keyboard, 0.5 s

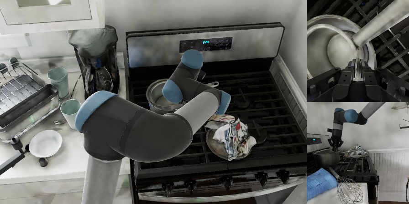R 115 965 852, -8 98 20, 81 18 -56, 9. Camera 1103, 0 76 66, 100 0 0

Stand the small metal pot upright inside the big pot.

> z15
